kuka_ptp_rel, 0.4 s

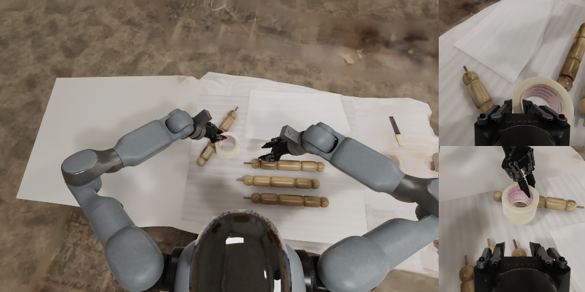R joints 1 32 -56 108 51 -41 -28, 445 -88 196, 19 55 -82, 94 -34 -1, 46. L joints -4 -44 65 -87 -60 36 21, 549 64 134, 25 -51 -82, -89 -45 0, 20. Camera -1 0 1277, 40 7 -91, 3 -100 -6

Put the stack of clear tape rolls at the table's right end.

R: PTP_REL {A1 6.88, A2 7.68, A3 -7.10, A4 -1.91, A5 5.30, A6 0.10, A7 3.90}
R: GRIP(46.2)
L: PTP_REL {A1 -3.73, A2 -6.08, A3 4.33, A4 3.84, A5 3.50, A6 -3.95, A7 7.61}
L: GRIP(0.5)
